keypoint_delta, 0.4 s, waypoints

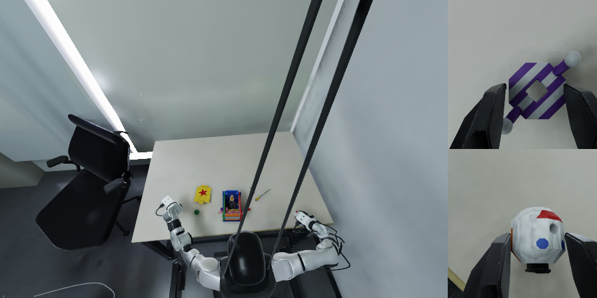R 408 1030 372, -29 62 73, 59 -49 64, 36. L -315 1039 411, -33 89 31, 68 -1 74, 41. Camera 1094, -1 76 65, 100 2 0

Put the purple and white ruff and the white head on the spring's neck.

R457466509515501506467499490 L555456510528500497530500544
